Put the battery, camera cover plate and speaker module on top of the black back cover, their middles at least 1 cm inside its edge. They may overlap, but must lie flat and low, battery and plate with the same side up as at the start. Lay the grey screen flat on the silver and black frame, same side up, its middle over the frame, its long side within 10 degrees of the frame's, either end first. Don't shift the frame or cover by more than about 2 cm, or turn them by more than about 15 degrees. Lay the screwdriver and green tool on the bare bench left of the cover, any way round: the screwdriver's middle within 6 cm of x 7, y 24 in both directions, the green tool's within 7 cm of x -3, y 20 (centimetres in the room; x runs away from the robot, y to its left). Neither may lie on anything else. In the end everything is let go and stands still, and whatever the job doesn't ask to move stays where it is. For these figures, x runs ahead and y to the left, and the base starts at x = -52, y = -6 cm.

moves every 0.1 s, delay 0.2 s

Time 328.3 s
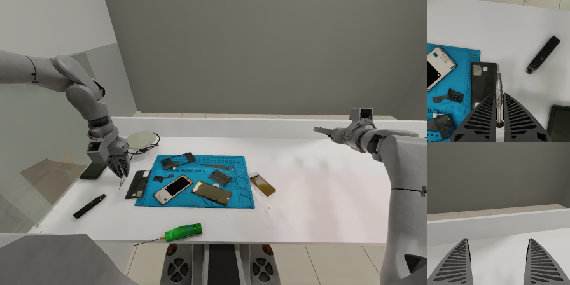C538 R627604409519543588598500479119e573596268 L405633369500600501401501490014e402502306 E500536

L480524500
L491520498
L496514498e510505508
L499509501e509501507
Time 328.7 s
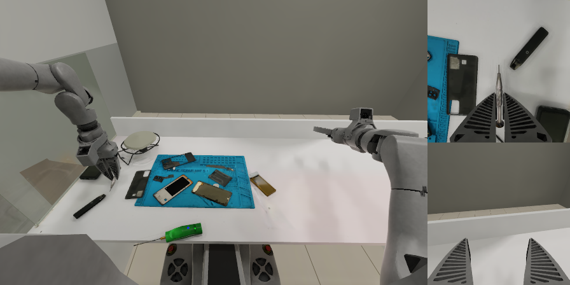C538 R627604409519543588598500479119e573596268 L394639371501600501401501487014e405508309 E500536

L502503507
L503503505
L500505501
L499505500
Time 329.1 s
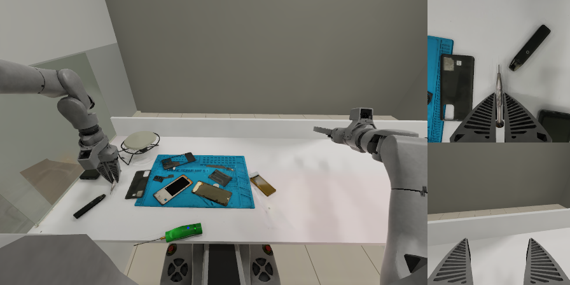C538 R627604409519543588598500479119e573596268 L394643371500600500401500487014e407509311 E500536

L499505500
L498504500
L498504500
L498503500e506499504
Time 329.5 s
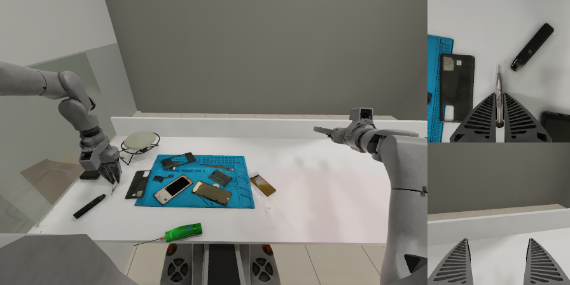C538 R627604409519543588598500479119e573596268 L394644371501600500401501487014e408510312 E500536

L497502500e506498503
L502497506
L502498504
L501499502
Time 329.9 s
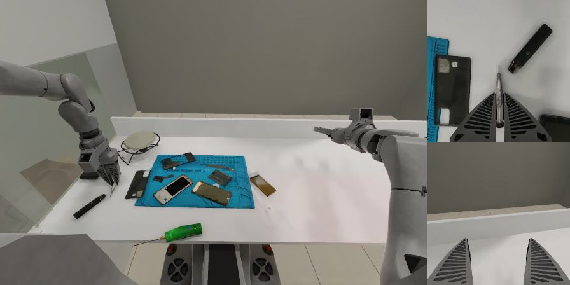C538 R627604409519543588598500479119e573596268 L393645370500600500401500487014e409510312 E500536

hold
hold
hold
hold
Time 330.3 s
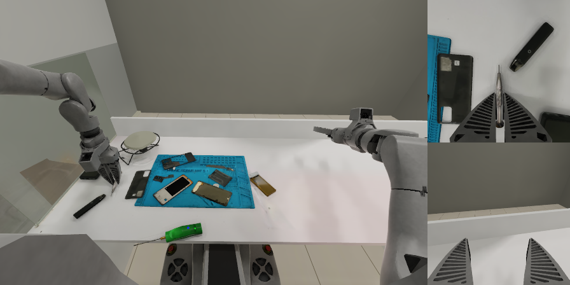C538 R627604409519543588598500479119e573596268 L394645371500600500401500487014e409509313 E500536

L501501500500499500514
L500502499500499500513
L499490499500500500539
L499477499500500500531
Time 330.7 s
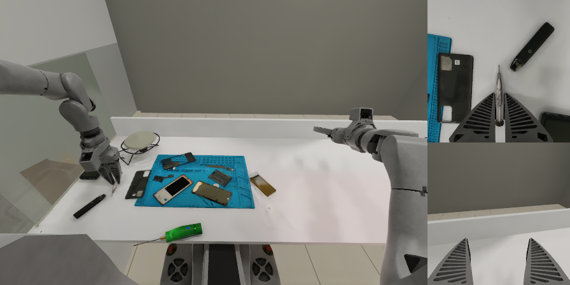C538 R627604409519543588598500479119e573596268 L394645371500600500401500486021e408509312 E500536

L509462493499494500517
L518455486498489500500e485467481
L533464477498481499500
L545474474499473499500
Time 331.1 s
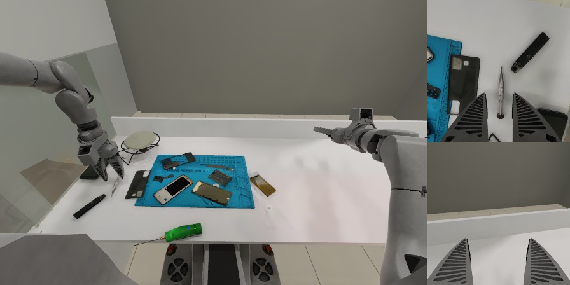C538 R627604409519543588598500479119e573596268 L396635368500600499402500481054e405503309 E500536

L552485469499469499500
L554491469499469499500
L554495468499469498500
L553497467499469498500
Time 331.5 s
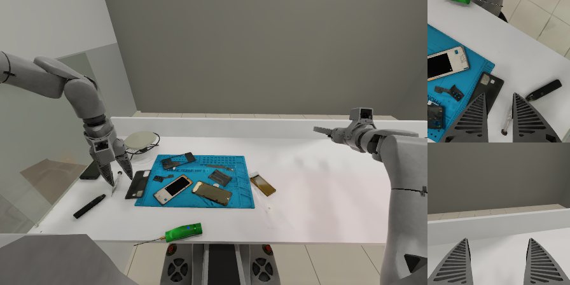C538 R627604409519543588598500479119e573596268 L414628356502600496416499446055e397493297 E500536

L552497466499469498500
L552498465499469498500
L552499465499469498500
L551499465499470498500
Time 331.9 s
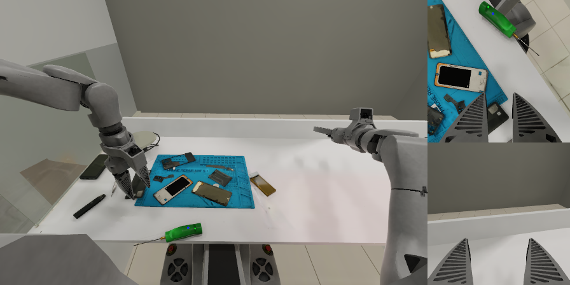C538 R627604409519543588598500479119e573596268 L436627343507600496447500415055e392490290 E500536

L546501463498471498500
L543504462498473499500
L538506464498475500500
L532510463497478500500e508522521
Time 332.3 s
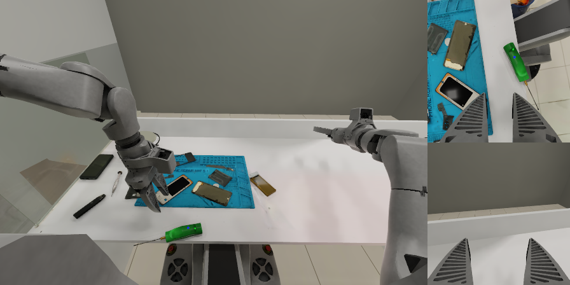C538 R627604409519543588598500479119e573596268 L458625331514599501488502401055e392491291 E500536

L528512467497481500500e510520521
L528513470498482500500
L519518480499488500500
L512522489499494500500
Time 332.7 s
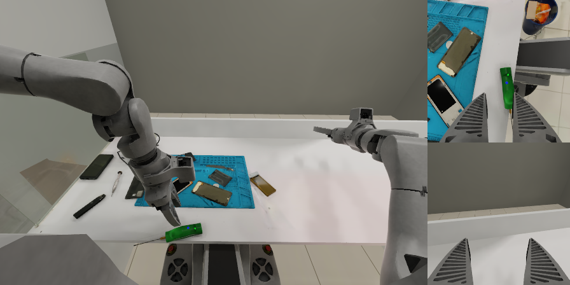C538 R627604409519543588598500479119e573596268 L471627321515599503517501401055e395497298 E500536

L507515495
L503505497
L502501500
L502500500
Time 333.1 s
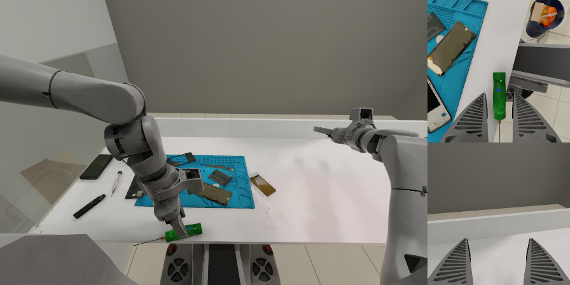C538 R627604409519543588598500479119e573596268 L475633317514599503524500403055e399501303 E500536

L502500500
L502500500
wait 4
L498505500
L496511499
L497512499
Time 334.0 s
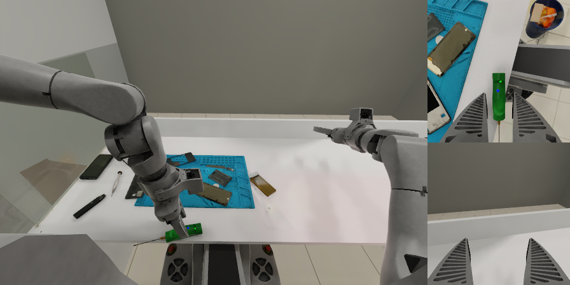C538 R627604409519543588598500479119e573596268 L475633317514599503525500403055e399501303 E500536

L499510499
L500515500
L500520500
L500514500e505502505
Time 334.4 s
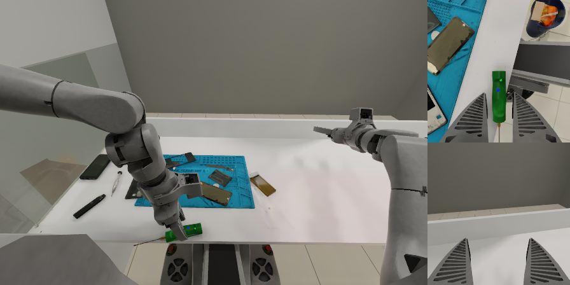C538 R627604409519543588598500479119e573596268 L474638316514599503525500403055e398504303 E500536

L500506500e504496503
L502501504
L501503504
L500504503
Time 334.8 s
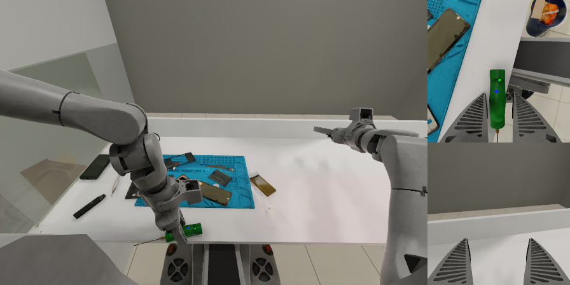C538 R627604409519543588598500479119e573596268 L474642315514599503525499403055e400505305 E500536

L500503501
L500501501501500500495
L500501501501500500495
L500500500501500500491
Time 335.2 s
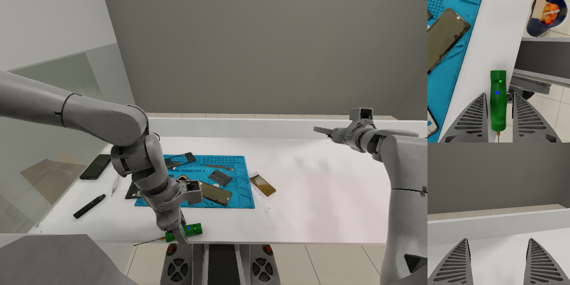C538 R627604409519543588598500479119e573596268 L474643316514599503525499403054e400506306 E500536

L500500501500500500491
L500500500500500500491
L499500501500500500491
L500500501501500500491
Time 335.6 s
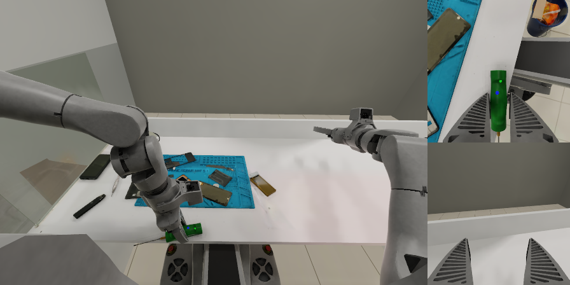C538 R627604409519543588598500479119e573596268 L474644316514599503525500403040e400506305 E500536

L500500500500500500491
L500500499500500500494
L500500499500500500495
L500500500500500500495
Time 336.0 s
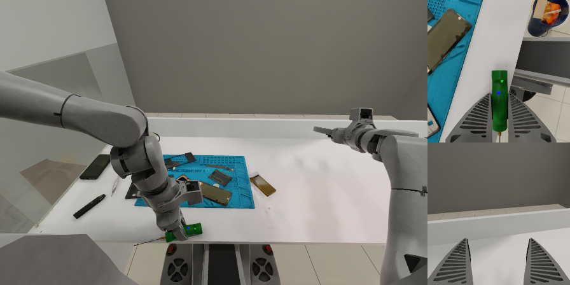C538 R627604409519543588598500479119e573596268 L474644316514599504525500403032e400506305 E500536

L500500499500500500506
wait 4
L500490500
L499480500
L483475506500511500500
L469475509500522500500
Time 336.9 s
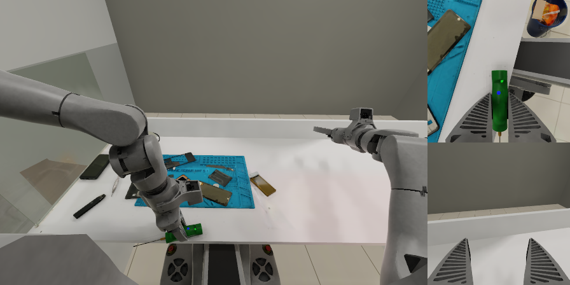C538 R627604409519543588598500479119e573596268 L474641316515599504525500403031e399505304 E500536

L455481513501529501500e472478459
L449485514501533501500e474478456
L446487517502539500500e476481455
L440488518502543501500e477486456
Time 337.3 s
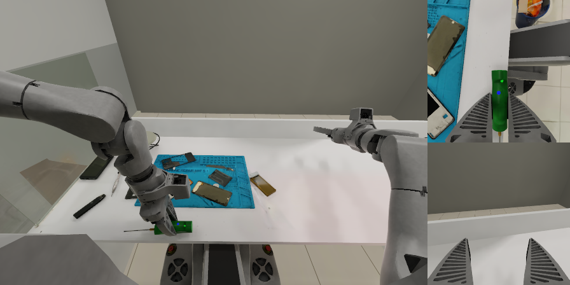C538 R627604409519543588598500479119e573596268 L465636317516599499502499400031e393500295 E500536

L433490517502546502500e480492460
L430493516502546503500e485496469
L432495516502544502500e491497481
L436496515501541502500
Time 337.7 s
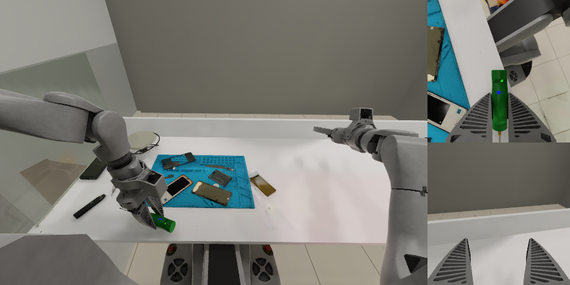C538 R627604409519543588598500479119e573596268 L450634321516598493459500409031e387496285 E500536

L440497514501539501500
L443499512501537501500
L447500510500535501500
L451501509499533501500
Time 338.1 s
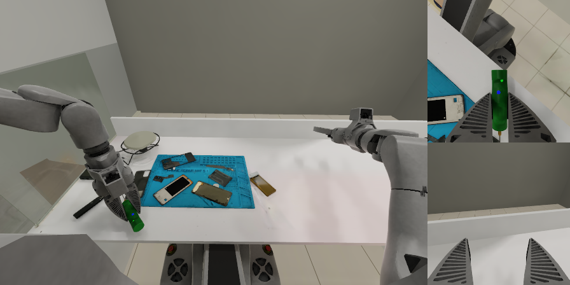C538 R627604409519543588598500479119e573596268 L428633327510599488419501441031e386495282 E500536

L454504507499531501500e508507517
L456507505499529501500e505510514
L466516500498522501500
L474519499498517501500
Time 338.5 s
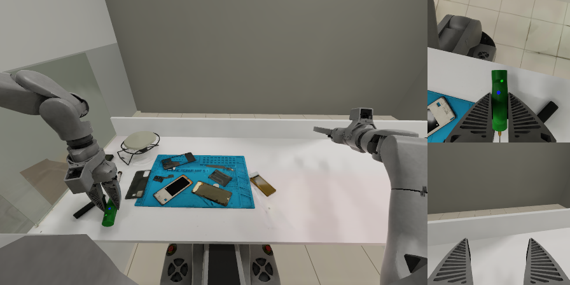C538 R627604409519543588598500479119e573596268 L410633333504599487401502484031e389495289 E500536

L486517498499509501500
L494512496499503501500
L497509500
L498507503e506498507
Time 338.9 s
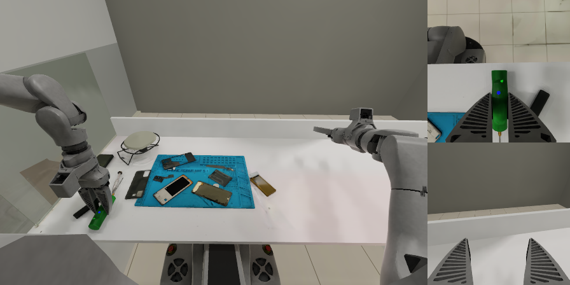C538 R627604409519543588598500479119e573596268 L402639332501599485400501503031e391499292 E500536

L498506504e506496507
L497502508
L498502507
L497503504
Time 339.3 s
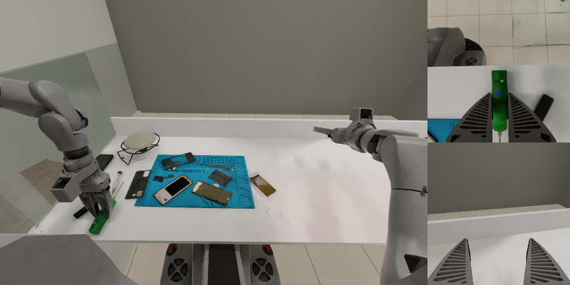C538 R627604409519543588598500479119e573596268 L402642331501599484400501503031e392499294 E500536

L497503504
L497503504
L497502504
L497501505e504497504
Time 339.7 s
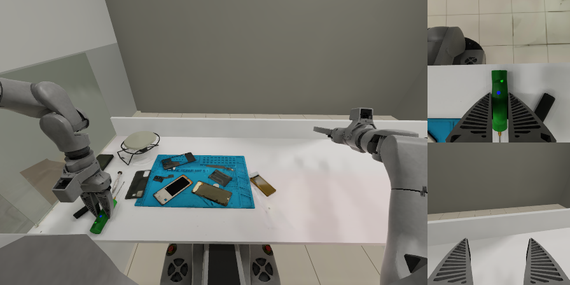C538 R627604409519543588598500479119e573596268 L402643331501599484400501504031e392499295 E500536

L497500505e504496503
L496499506
L498500503
L499500502
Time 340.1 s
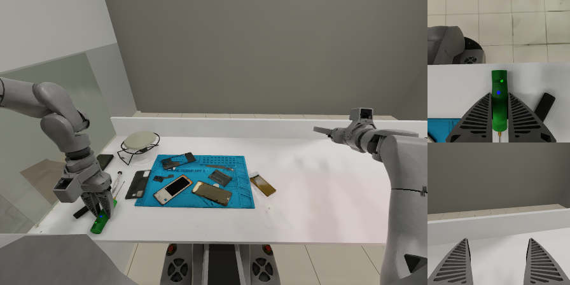C538 R627604409519543588598500479119e573596268 L402643332500599485400501504032e393499295 E500536

hold
hold
hold
hold
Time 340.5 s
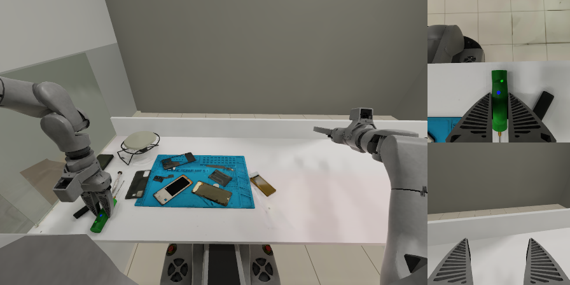C538 R627604409519543588598500479119e573596268 L402643332500599485400500504031e393498295 E500536

L499500500500500500514
L499499500500500500514
L500488500500500500510
L500476499
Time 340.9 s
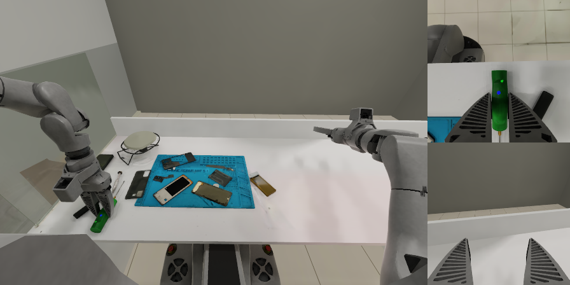C538 R627604409519543588598500479119e573596268 L401643333500599485400500504039e393498295 E500536

L511470508500491499494
L519470518501483499494
L522479531503476501500
L525489537504472501500
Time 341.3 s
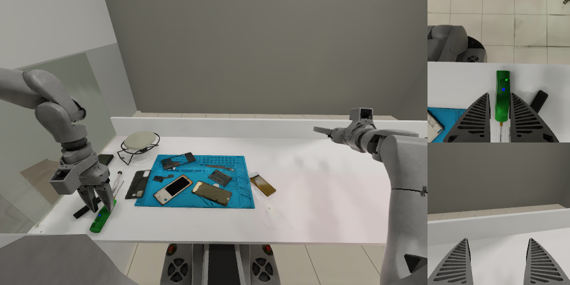C538 R627604409519543588598500479119e573596268 L404635334501599485400501495040e393494294 E500536

L526496538504470502500
L526498537504470502500
L527500534503471502500e506503508
L528501533502471502500e507505510
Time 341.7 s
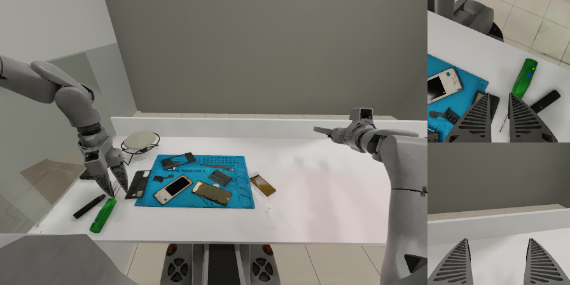C538 R627604409519543588598500479119e573596268 L414630348505600491410501457037e398491298 E500536

L529504530501469502500
L528505530501469503500
L527507530501471503500
L526511529501472503500
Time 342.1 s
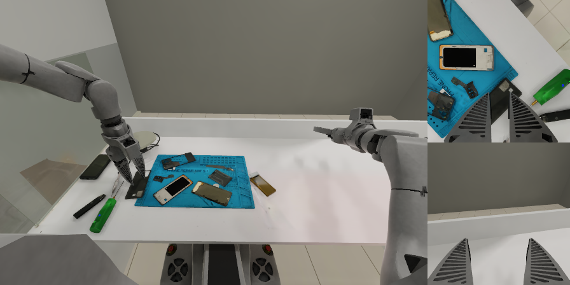C538 R627604409519543588598500479119e573596268 L425630363505600498436501423037e403491303 E500536

L521518523500477503500
L517523518499482503500
L511526509499489502500
L507526503499494501500e507520510
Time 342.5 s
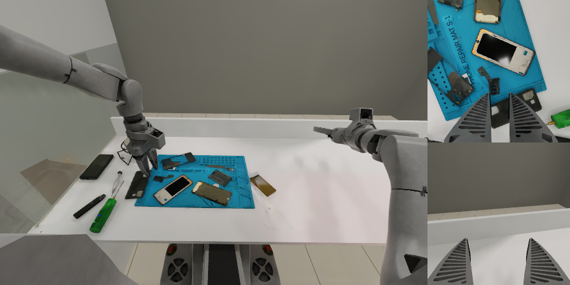C538 R627604409519543588598500479119e573596268 L435634375501600501467501406037e412494311 E500536

L504516498e500513504
L500508496
L499502497
L499501498
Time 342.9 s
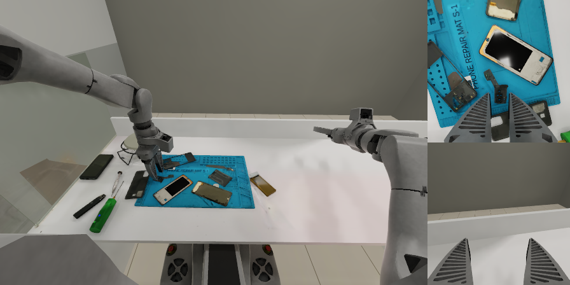C538 R627604409519543588598500479119e573596268 L438641377500600500475500403037e416500315 E500536

L499501498
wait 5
L499502500
L499504500
L499505501
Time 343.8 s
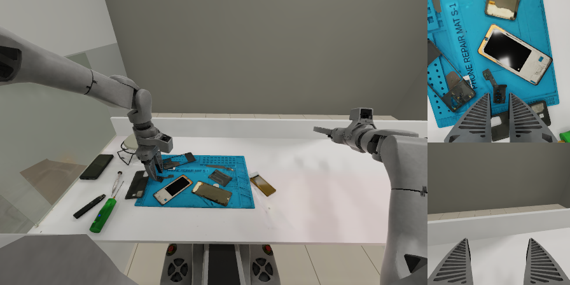C538 R627604409519543588598500479119e573596268 L437641377500600500475500403037e416500315 E500536

L500506501
L501506501
L501505501
L502504502
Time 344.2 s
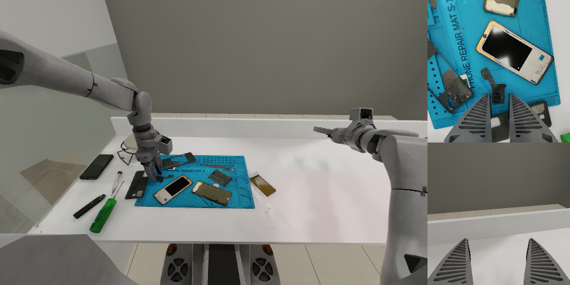C538 R627604409519543588598500479119e573596268 L437643376500600499475499403037e416501315 E500536

L502504502
L502503502
L502501502
L502500502
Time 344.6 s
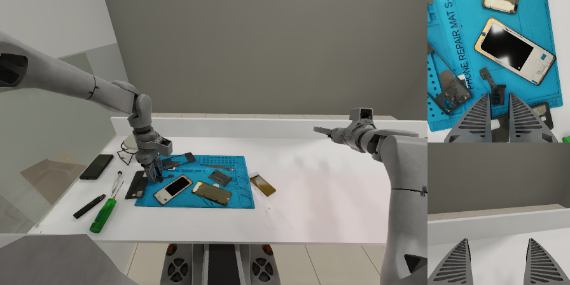C538 R627604409519543588598500479119e573596268 L436645376500600499476499403037e417502316 E500536

L502500502
L502500502
L502500502
L502500502
L502500502
L502500502
L502500502
L502500502501501499495
L502500502501501499495
L502500501500500499494
L502500500500500500494
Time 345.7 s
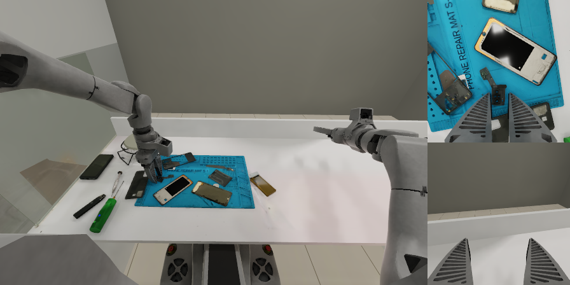C538 R627604409519543588598500479119e573596268 L436645376500600500475500403034e416503316 E500536

L502500500500500500494
L503500500500500500494
L503500500500501499495
L502500500500500499495
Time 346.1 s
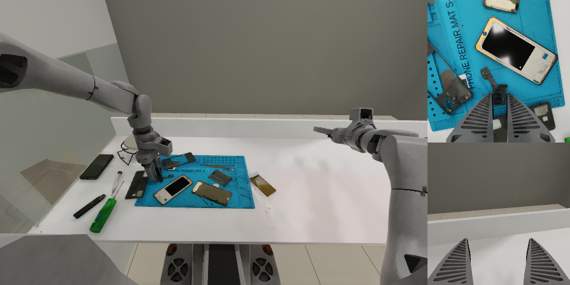C538 R627604409519543588598500479119e573596268 L436645377500600500475500403028e416503315 E500536

L502499500500500499507
L502497500
L502493500
L501489500
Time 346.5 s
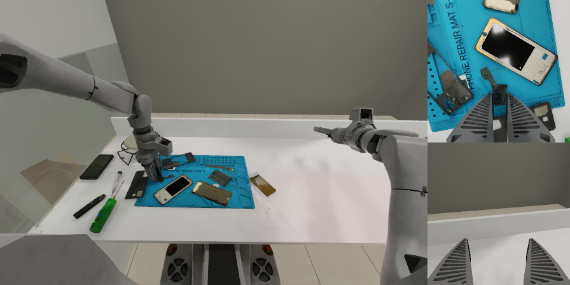C538 R627604409519543588598500479119e573596268 L436645377500600500475500403028e416502315 E500536

L500491501
L499496501
hold
hold
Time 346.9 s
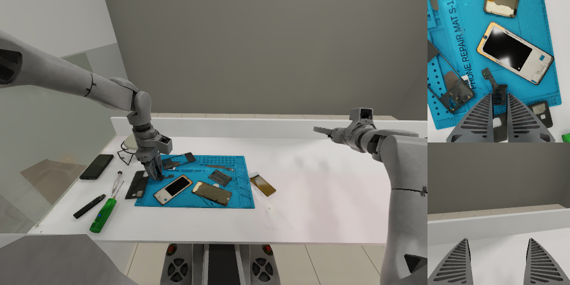C538 R627604409519543588598500479119e573596268 L437643377501600500474500403028e415501314 E500536

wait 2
L493494492500496500500
L486488485500493500500
L478489478500489500500
L473493474501487500500
L473497474501487500500
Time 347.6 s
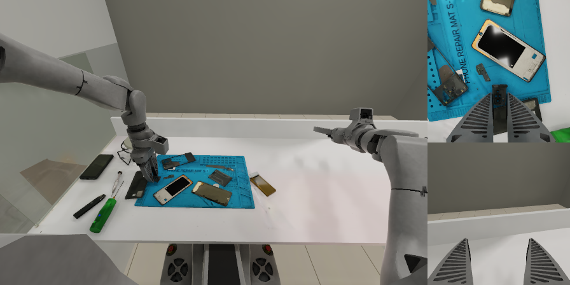C538 R627604409519543588598500479119e573596268 L433640372500600499481499402028e411498311 E500536

L476498477501488500500
L480500481501489500500
L483502483501491499500
L488506489500494499500
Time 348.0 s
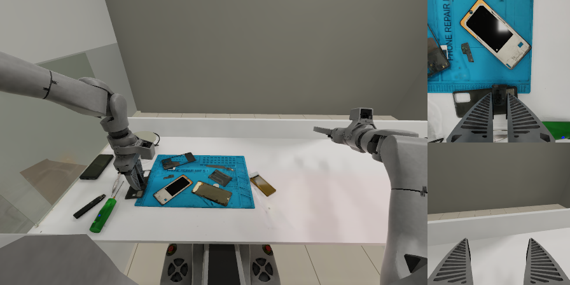C538 R627604409519543588598500479119e573596268 L422640361500600500498500400028e402496304 E500536

L492508493500496500500
L496508497e495508497
L499506498e496507498
L499505499
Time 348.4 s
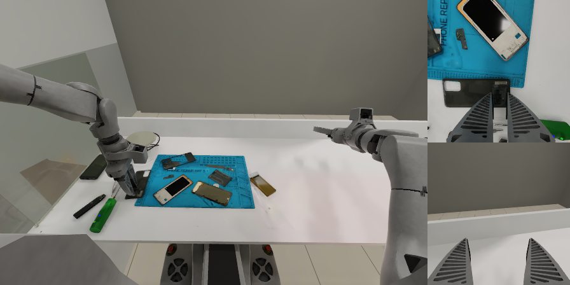C538 R627604409519543588598500479119e573596268 L418642357500600500506500400028e397496300 E500536

L498503500
L499501502
L499500503
L499500503
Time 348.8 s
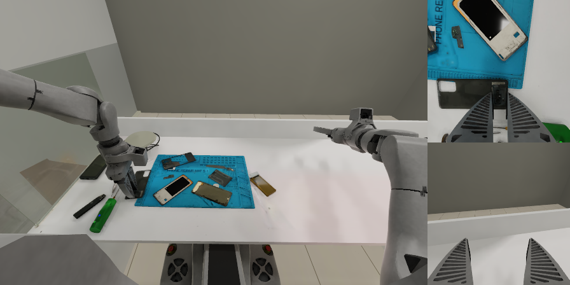C538 R627604409519543588598500479119e573596268 L418644356501600499507499400028e396498300 E500536

L499500503
L499500502
hold
hold
hold
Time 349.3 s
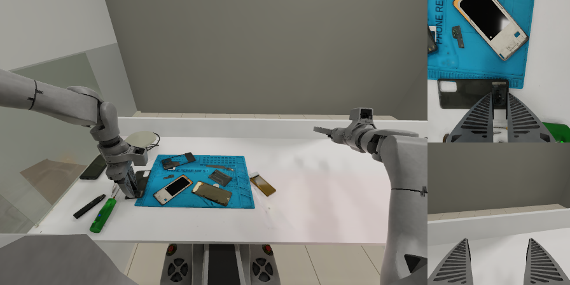C538 R627604409519543588598500479119e573596268 L418644356500600500506500400028e396498300 E500536

hold
L499500500500500500514
L499500500500500500509
L504491503500506500521
L509481506500512500515
L519481513500522499509
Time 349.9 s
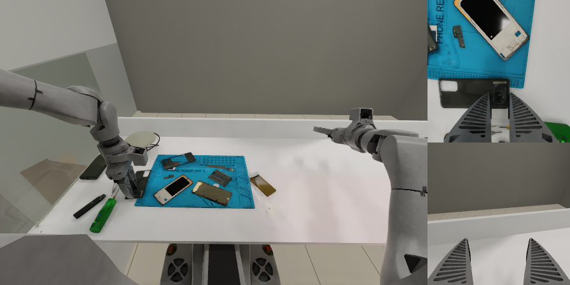C538 R627604409519543588598500479119e573596268 L418643357500600500505500400040e397498300 E500536

L525487517500530499500
L527494518500533500500
L528497517500533500500
L528499515499534500500
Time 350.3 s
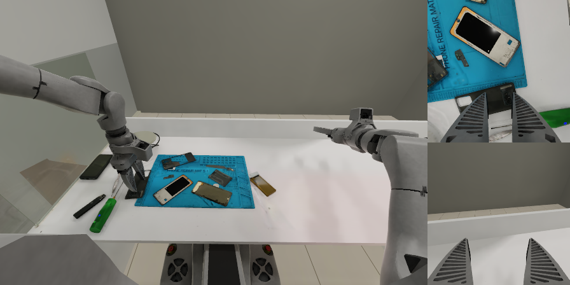C538 R627604409519543588598500479119e573596268 L424637363500600501473501404051e401495302 E500536

L527500514499534500500e519509518
L527502514499533500500e520512518
L526506512498533500500
L525507512498533500500
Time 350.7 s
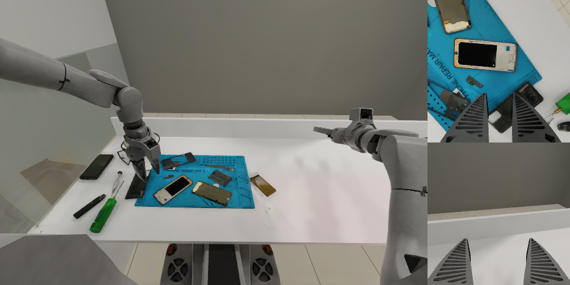C538 R627604409519543588598500479119e573596268 L435636371500600502433501426051e409496309 E500536

L527508513498534500500
L522512510498528500500
L518517506499522500500
L509512500499511500500
